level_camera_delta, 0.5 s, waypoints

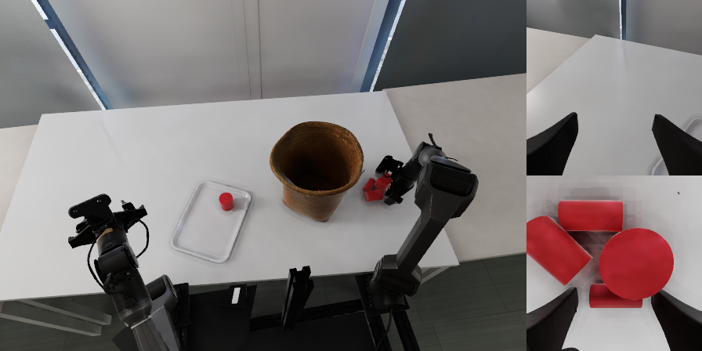R 415 952 517, -8 100 2, 58 3 81, 80. L -392 692 330, -49 50 72, 85 10 51, 79. Camera 972, -2 85 53, 100 2 0

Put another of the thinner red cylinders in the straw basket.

R499500500500500500425 L500500500500500500501
